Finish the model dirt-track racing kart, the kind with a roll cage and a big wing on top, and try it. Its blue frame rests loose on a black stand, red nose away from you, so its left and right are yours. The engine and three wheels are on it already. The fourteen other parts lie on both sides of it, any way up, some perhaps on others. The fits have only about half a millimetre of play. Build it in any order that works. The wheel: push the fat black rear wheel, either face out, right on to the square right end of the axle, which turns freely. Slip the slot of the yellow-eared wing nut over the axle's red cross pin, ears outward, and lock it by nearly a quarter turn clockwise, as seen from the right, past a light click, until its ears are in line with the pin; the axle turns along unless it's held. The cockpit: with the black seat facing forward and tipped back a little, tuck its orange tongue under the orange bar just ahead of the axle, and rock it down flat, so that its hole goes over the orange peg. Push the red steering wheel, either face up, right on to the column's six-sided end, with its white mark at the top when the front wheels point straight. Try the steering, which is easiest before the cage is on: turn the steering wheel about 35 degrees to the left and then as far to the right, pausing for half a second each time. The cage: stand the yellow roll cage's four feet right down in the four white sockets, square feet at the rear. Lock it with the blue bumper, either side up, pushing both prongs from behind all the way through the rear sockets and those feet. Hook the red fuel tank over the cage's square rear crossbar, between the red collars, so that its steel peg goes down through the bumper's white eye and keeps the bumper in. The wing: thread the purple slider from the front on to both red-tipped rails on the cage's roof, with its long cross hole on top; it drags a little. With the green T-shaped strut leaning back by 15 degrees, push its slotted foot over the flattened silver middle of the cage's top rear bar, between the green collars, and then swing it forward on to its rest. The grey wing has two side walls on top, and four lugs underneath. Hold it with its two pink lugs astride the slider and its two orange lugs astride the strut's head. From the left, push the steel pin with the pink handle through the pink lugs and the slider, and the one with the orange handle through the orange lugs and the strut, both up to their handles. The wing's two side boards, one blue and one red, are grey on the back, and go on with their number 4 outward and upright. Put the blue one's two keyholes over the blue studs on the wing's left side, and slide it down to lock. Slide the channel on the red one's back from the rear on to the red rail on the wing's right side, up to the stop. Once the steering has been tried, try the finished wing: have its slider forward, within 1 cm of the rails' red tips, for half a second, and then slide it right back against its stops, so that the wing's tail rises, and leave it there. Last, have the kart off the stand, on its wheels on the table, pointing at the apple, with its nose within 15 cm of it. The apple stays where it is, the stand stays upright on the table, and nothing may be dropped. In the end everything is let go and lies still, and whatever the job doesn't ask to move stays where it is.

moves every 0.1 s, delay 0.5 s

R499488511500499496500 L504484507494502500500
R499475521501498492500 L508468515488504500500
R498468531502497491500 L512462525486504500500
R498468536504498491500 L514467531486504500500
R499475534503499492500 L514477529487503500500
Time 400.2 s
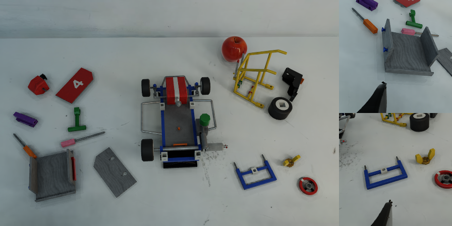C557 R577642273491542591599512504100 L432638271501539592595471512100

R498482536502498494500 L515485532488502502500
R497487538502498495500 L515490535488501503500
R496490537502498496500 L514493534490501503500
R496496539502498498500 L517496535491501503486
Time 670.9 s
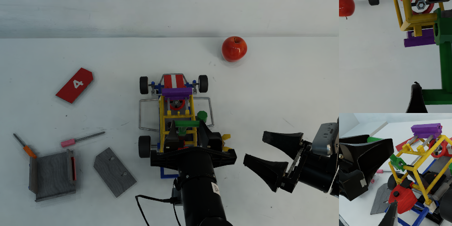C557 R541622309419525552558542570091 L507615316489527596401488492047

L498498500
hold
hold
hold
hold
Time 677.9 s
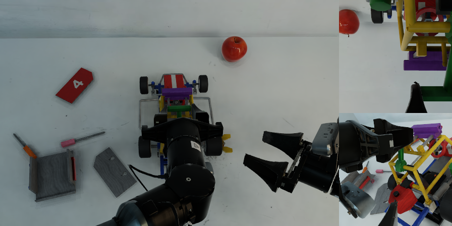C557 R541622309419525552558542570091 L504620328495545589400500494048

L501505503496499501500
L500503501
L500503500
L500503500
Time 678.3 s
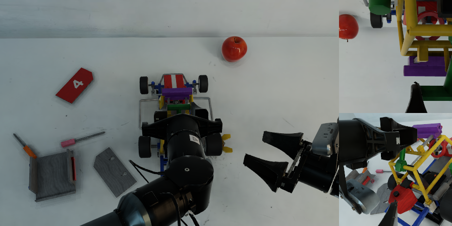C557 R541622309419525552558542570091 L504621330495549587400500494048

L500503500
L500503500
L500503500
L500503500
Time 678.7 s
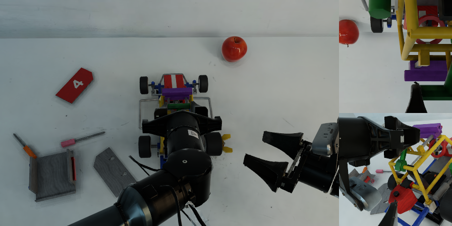C557 R541622309419525552558542570091 L504622331495551586400500494048

L500503500
L500501500500500500490
L500500500
L500500500500500500514
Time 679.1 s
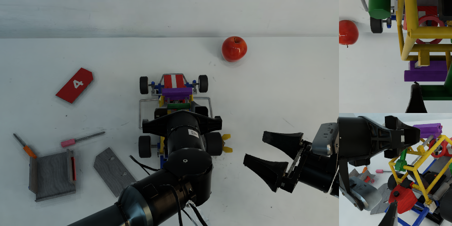C557 R541622309419525552558542570091 L504622331495552585400499494048

L500500500500500500510
hold
L500496499
L500495499
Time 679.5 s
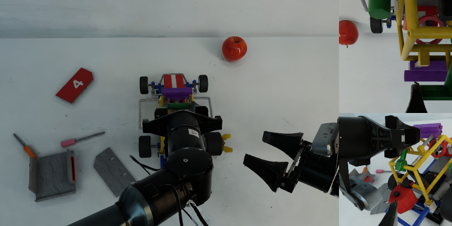C557 R541622309419525552558542570091 L504622331494552585400499494048

L500495499
L500495499
L500496499
L500496499
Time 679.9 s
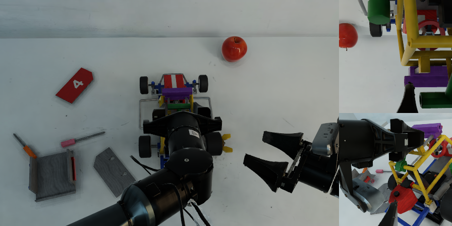C557 R541622309419525552558542570091 L504623331494553585400499494058

L500497500
L500498500
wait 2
L501494491
L502489482
L502478489498497496500
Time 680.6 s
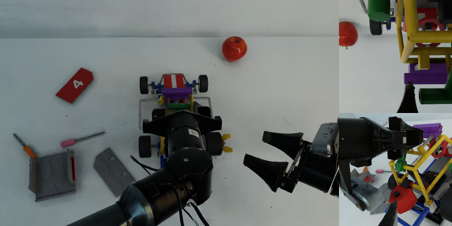C557 R541622309419525552558542570091 L504623331494552585400499494058

L500472500496492494500
L493477511495488491500
L486488515494485488500
L479502515493483486500
L478507513493483485500
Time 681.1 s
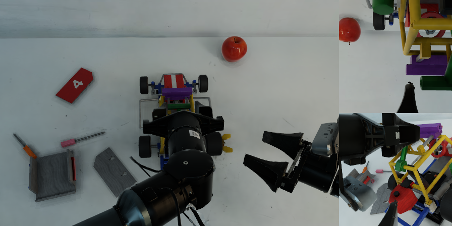C557 R541622309419525552558542570091 L505619329496552585400501494058

L479508509494483484500
L479507507494482483500
L479508505494482483500
L478507504495482483500
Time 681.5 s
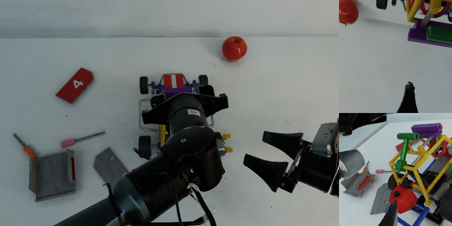C557 R541622309419525552558542570091 L503610332493555583403515482058

R487501501504500493500 L478506503495482483500
R474501503506500486500 L479504502496482482500
R465501504509501481500 L479503501496481482500
R465500506510503479500 L479503500496481482500
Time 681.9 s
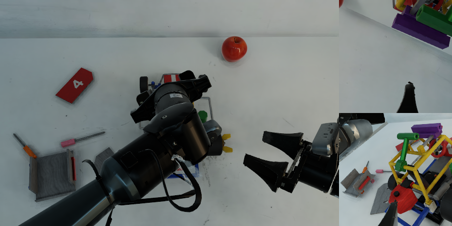C557 R541622309419525552558542570091 L497611335489562578412530463058

R467499505511503479500 L478503499496481482500
R468497505511503480500 L479503499496481482500
R469494504511504481486 L479504498496481483495
R470492503512504481486 L479507497496480483495
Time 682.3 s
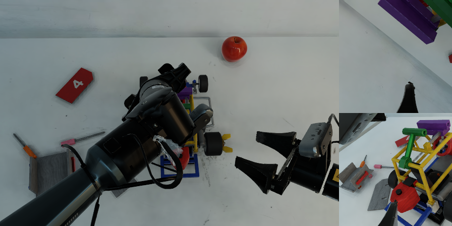C557 R536623309420530552560533573091 L490612336486567573428544446058

R471490502512504482476 L479508496496480484495
R472488500512504483482 L479508496496480484500
R474487499512505485476 L480509496496481485500
R477490499510505487483 L482508496496483486500
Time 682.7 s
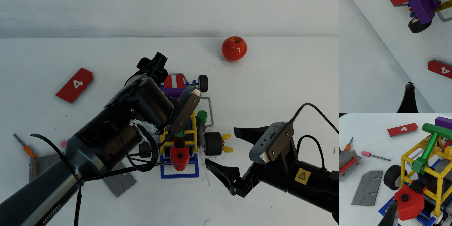C557 R523622309429541557565509575088 L484612336486572568451554432056

R482494500509504490491 L485508496496486489500
R486496501508504492482 L488507496497489491494
R488496501507503493483 L490507496497491493494
R491496501505503494492 L492506496497492494500
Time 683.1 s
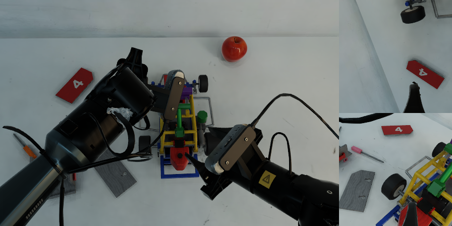C557 R512617309438545564566485574058 L477613336485576563477559423050

R493498501504503494500 L494505497498493495500
R493499501503503495500 L494505497498494496500
R494500501503503495500 L494506497498495497500
R494500500503502495500 L494506497498495497500
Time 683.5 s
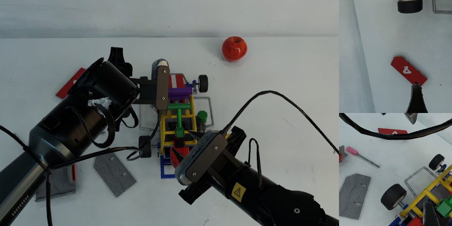C557 R505614307443544569564471571034 L473613336486579559496560420046

R494500500503502496500 L494506497498495496500
R496501501502502497500 L496505498498496497500
R499503501501502498500 L498504498498497498500
R500503502 L499504499
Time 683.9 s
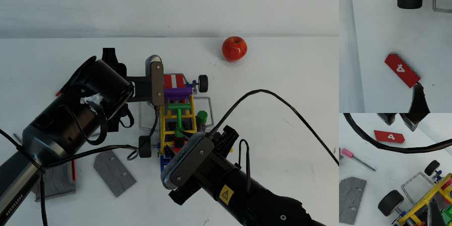C557 R502612307446543573564465568030 L471614335486580558504559419045

R501503502 L499503499
R501503502 L499503499
R500503502 L499503499
R500503501 L499502500
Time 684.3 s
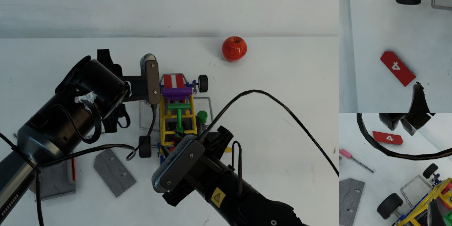C557 R500611306448542574563461567030 L470614335486581557509558419045

hold
hold
R488494495504501494492 L495503499499494496500
R475487490509502489492 L489505498499489492500
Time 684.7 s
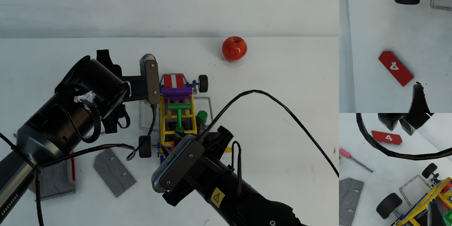C557 R500611307448542574564461567030 L470615334486582556510557419045

R477488490509502489500 L489504498499489492500
R477491487508503488500 L486505496498487490495
R475493484508503485500 L484504495499485488495
R483496488506503489500 L480506494498481486494
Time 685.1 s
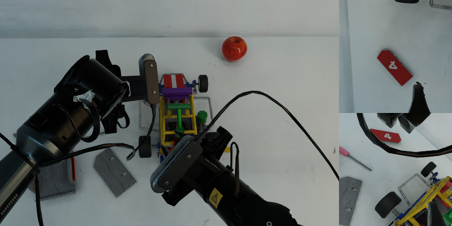C557 R499611307449542575564459566028 L469615334486582555512557419045

R493500493502502493500 L480507494499480486500
R501502498 L480507494499480486495
R502502500 L480508494499480486500
R502502500 L479509494499480486495
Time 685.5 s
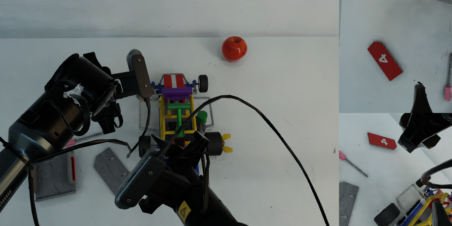C557 R490607303456539580559445559023 L465617334486584552528553420041

L478511493499480486500
L477512492499480487495
L476514492499479488500
L475516491500479488494
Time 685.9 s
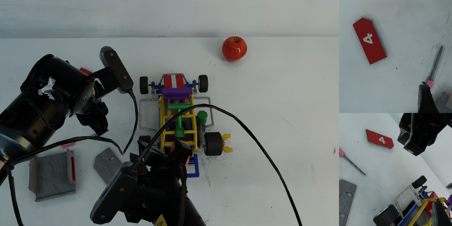C557 R487606300460539583555438556023 L458620331487588546553545429034

L474517490500479488500
L473518488500479489500
L473519486499479489500
L473521484499478490500
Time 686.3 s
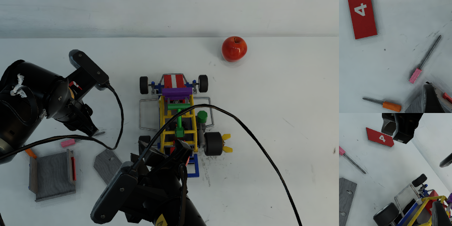C557 R487607300460540583555438556023 L449624328489591540575534443028

L473523483499478490500
L473523481500478491500
L473523480500478491500
L483515487501485494500
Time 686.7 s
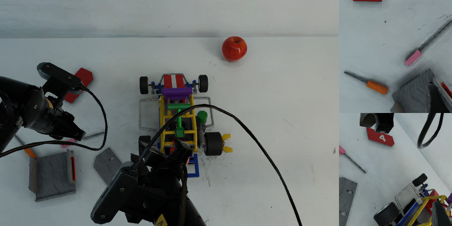C557 R487607300460540583555438556023 L439631324490593535590523464023

L486513488501487495500
L487513487501488495500
L486514486501487495500
L490509490501491497500
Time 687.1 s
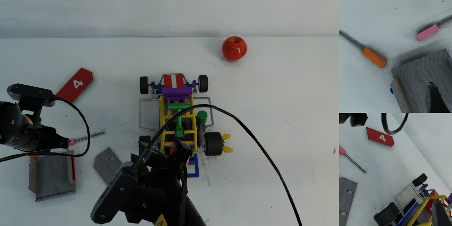C557 R487607300460540583555438556023 L430639317491595529599513489023

L492507492501493497500
L494506493501494498500
L494506493501494498500
L495505494501494498500
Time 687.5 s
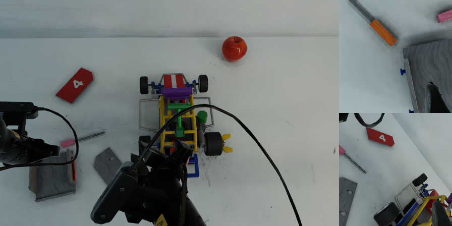C557 R487607300460540583555438556023 L424644312492596526600507506023

L495505495502495498500
L496504496502496498500
L496504496502496499500
L496504495501496499500
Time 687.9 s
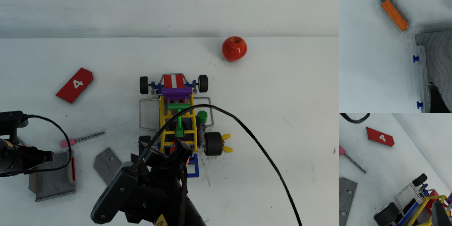C557 R487607300460540583555438556023 L421647308493597525599504515023

L498503497501497499500
hold
hold
hold
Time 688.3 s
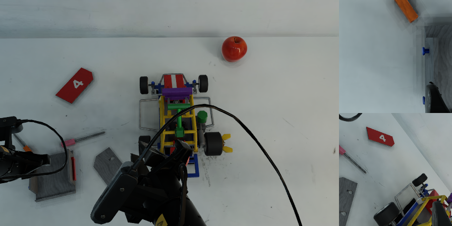C557 R487607300460540583555438556023 L419649306493597524598502521023

L499508504
L499515506
L499518506
L499519505
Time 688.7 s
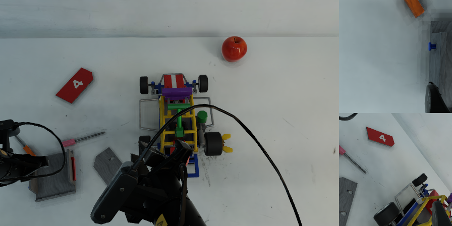C557 R487607300460540583555438556023 L419650305493597523597501524023

L499518504500501500500
L499515504
L499514503
L499511503
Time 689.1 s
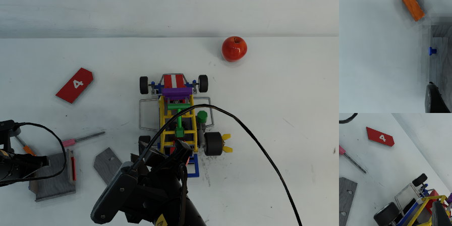C557 R487607300460540583555438556023 L418652306493597525597500525023

L499511502
L500511502
L500512501
L500509501
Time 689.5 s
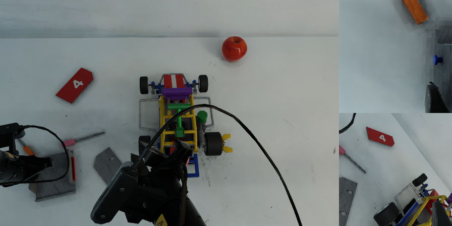C557 R487607300460540583555438556023 L418657307493596526597500525023

L500506500
L500504500
L500504500
L500504500
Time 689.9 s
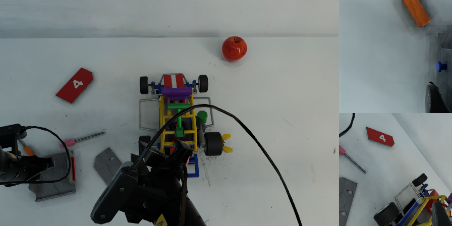C557 R487607300460540583555438556023 L418659308493596526597500525023

L500504500
L500503500
L500502499
hold
L500501499500500500477
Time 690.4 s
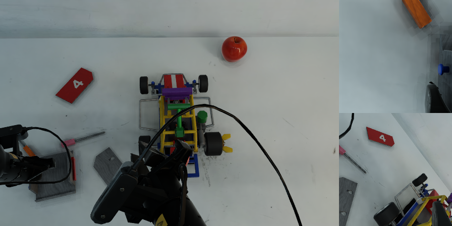C557 R487607300460540583555438556023 L418660308494596526597500525023

L500501499500500500477
L500501499500500500491
hold
L500500499500500500495
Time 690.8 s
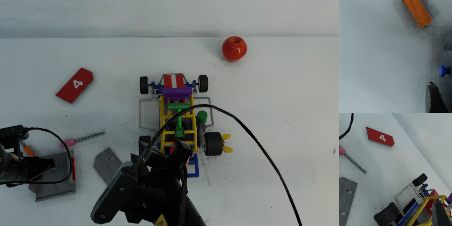C557 R487607300460540583555438556023 L418661308494597525597500524023

L500501499500500500495
L500492499
L500484499
L500477499
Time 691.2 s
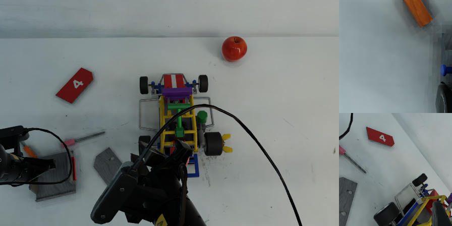C557 R487607300460540583555438556023 L418661308494597525597500524005

L500471501
L500476503
L500484503
L500489503
L500491503
L500491504
L500492503
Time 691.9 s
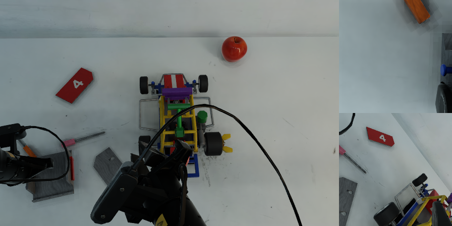C557 R487607300460540583555438556023 L418657307494597524597500524005

L500495502
L500498501
hold
hold
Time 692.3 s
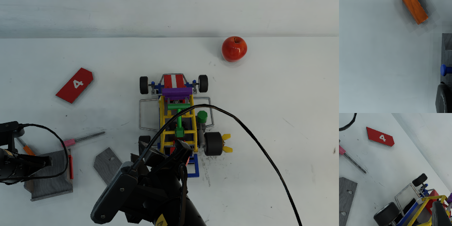C557 R487607300460540583555438556023 L418655307494597524597500524005

hold
L514495498501497495495
L529489497501493489495
L527490496501494490495
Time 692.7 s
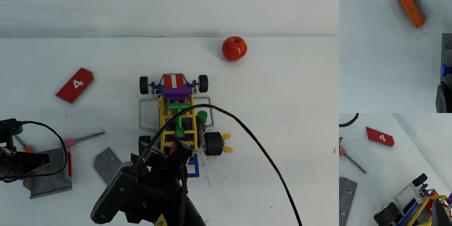C557 R487607300460540583555438556023 L418654308494597525597500524005

L532489496500493488495
L536488496500493486495
L532489497500494487495
L535488496500494486495
L538486496500493485495
L534487496500494487495
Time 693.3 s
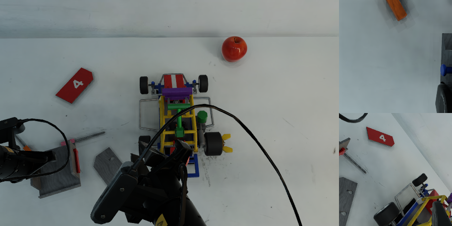C557 R487607300460540583555438556023 L424651307501596526595491530005

L536486496500494486495
L538485495500493485495
L534487496500494487495
L535486494499494486495
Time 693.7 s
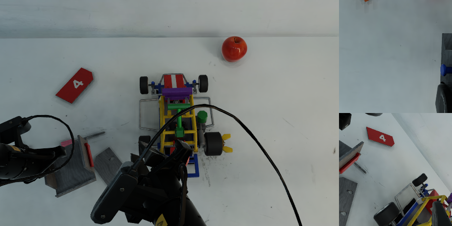C557 R487607300460540583555438556023 L434647306513595527590478537005

L538485493499494485495
R500500501 L533487493499495487495
L533488493498495487495
L531489492498495487495
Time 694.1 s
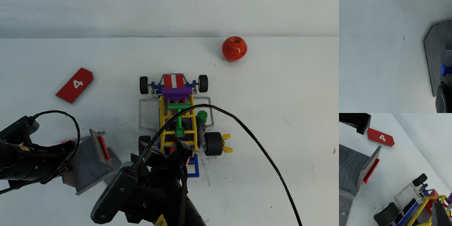C557 R487607300460540583555438556023 L445642305525592530583464543005

L529490492498495488495
L523493493498496491495
L518495495498496492495
L515496496498497493495
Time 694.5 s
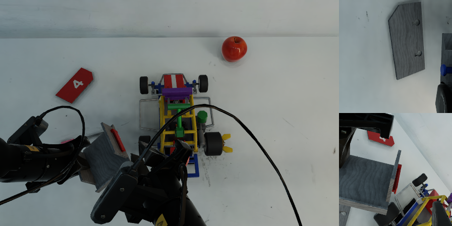C557 R487607300460540583555438556023 L456636304536587532574452548005

L514497497499497494495
L513497497499498495495
L511498497499498496495
L510498497500497496495
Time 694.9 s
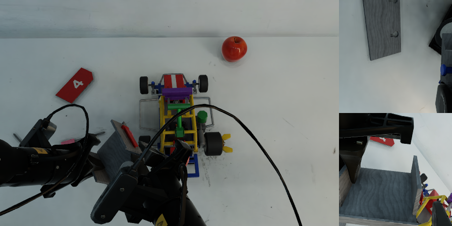C557 R487607300460540583555438556023 L464633302545583533565444552005

L510498497500497496495
L510498498500498496495
L507500499499499497495
L504501499
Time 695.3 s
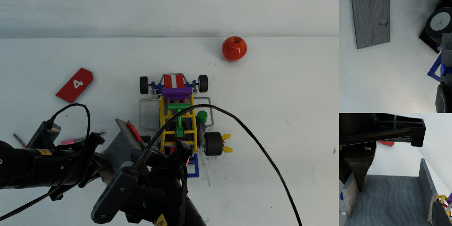C557 R487607300460540583555438556023 L468631302549581533560441554005

L503502499
L502503499
L502503499
L502503499
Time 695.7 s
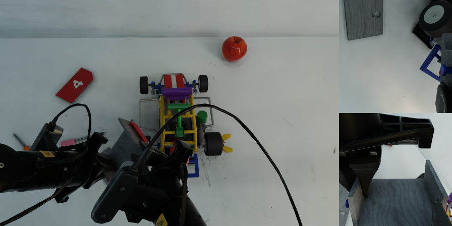C557 R487607300460540583555438556023 L471629301552579534556439556005

L501502499
L501502500
hold
hold
hold
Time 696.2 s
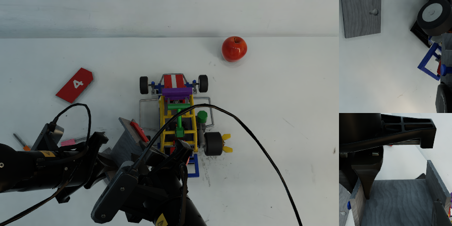C557 R487607300460540583555438556023 L471629301552578534556439556005

hold
R496504508
R493507514
R492508516
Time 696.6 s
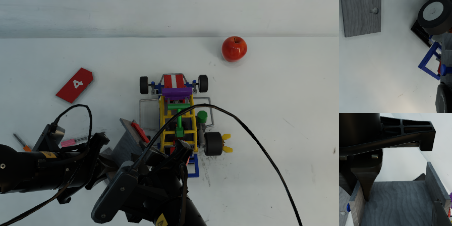C557 R487607300460540583555438556023 L472629301552578534556438556005

R491507514
R492505512
R493503511
R494503510
R495502508
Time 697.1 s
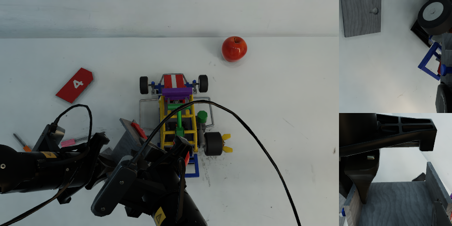C557 R486608303461541583555438556023 L472629301552578534555438556005

R495502507
R495502507
R495502507
R497501505
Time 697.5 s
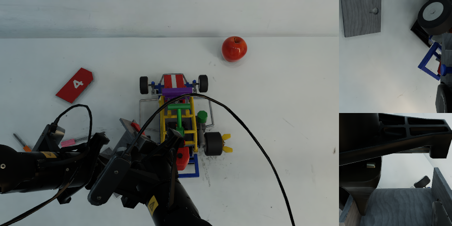C557 R484610307461541582554438557023 L472629301552578534555438556005

R498500503
R498499501
R498499501
hold
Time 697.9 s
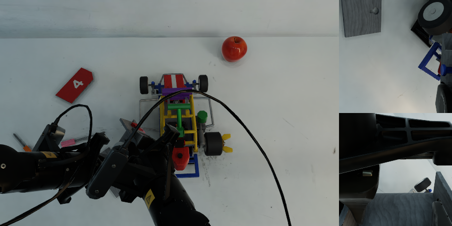C557 R483611309461541582554438557023 L472630301552578534555439556005

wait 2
R499500500500500501478
R500500500500500501478
R500500500500500501492
hold
